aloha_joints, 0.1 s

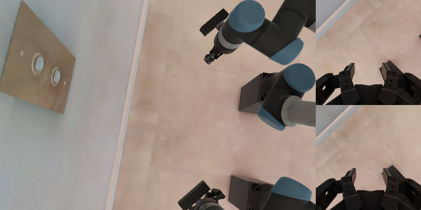R joints -203 -117 115 -91 -89 16, 343 -249 630, 5 -1 -100, -63 -77 -3, 52. L joints -204 -118 116 -91 -91 17, 334 244 629, 4 -5 -100, -66 -75 1, 53. Camera 491 99 1517, 3 -16 -99, -99 -16 0
[-3.555, -2.057, 2.019, -1.592, -1.596, 0.305, 0.62, -3.551, -2.036, 2.006, -1.593, -1.557, 0.275, 0.61]

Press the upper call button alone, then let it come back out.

[-3.550, -2.074, 1.994, -1.712, -1.633, 0.295, 0.59, -3.498, -2.058, 1.950, -1.651, -1.506, 0.249, 0.59]
